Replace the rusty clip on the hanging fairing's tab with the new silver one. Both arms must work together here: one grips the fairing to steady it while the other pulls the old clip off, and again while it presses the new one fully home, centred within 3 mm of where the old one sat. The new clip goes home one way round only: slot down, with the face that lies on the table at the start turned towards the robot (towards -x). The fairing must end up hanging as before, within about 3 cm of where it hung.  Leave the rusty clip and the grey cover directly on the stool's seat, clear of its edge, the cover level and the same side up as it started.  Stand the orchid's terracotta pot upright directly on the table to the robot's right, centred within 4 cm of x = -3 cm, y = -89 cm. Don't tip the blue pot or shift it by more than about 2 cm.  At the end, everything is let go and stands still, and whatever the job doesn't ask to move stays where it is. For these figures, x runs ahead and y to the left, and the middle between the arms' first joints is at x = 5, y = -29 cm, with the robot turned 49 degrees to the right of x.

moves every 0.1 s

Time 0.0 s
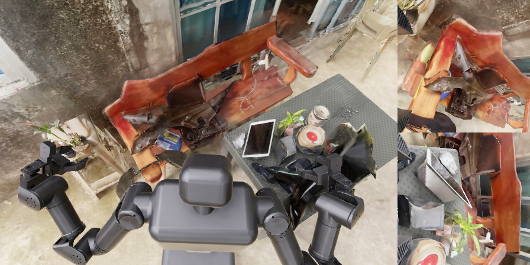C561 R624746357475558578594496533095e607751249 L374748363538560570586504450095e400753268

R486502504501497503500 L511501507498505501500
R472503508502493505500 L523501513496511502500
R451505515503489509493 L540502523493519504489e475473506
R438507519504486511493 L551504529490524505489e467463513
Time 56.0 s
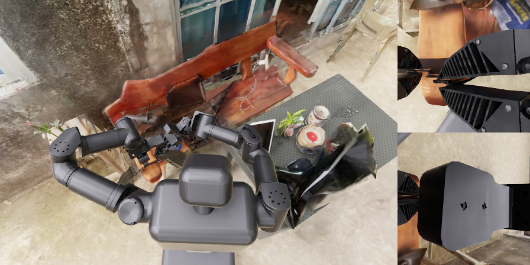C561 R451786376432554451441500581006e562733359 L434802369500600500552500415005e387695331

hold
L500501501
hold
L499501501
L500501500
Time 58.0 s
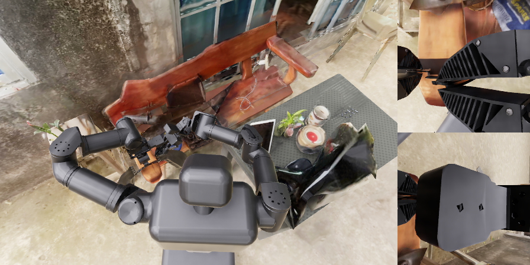C561 R451786376432554451441500581006e562733359 L434802369499600500553500415005e387695331

L501494500
L501496500
L501498500
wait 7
L500501499
L500502499500501500496
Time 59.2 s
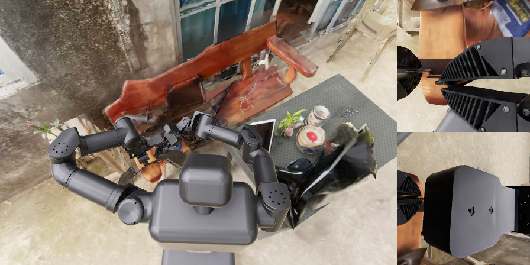C561 R451786376432554451441500581006e562733359 L434801369500600500553500415005e386694330

L500503500
L501504499
L500504498
L499503499
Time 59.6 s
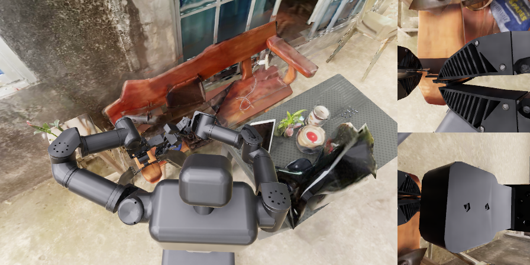C561 R451786376432554451441500581006e562733359 L435802369500600500552500415005e386695330

L499502500
L499502501
L499502500
L499502499
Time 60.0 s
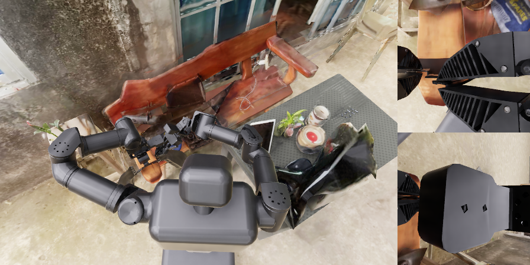C561 R451786376432554451441500581006e562733359 L434802369500600500552500415005e386695330

hold
L500501499e502496503
Le502496503
L500500500
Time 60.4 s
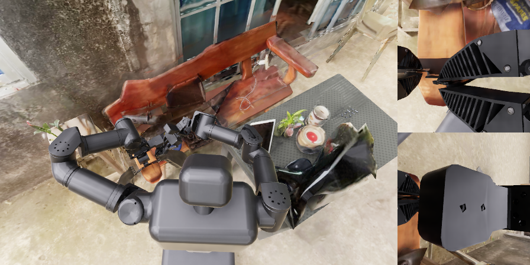C561 R451786376432554451441500581006e562733359 L434802369500600500552500415005e387694330

hold
hold
hold
hold
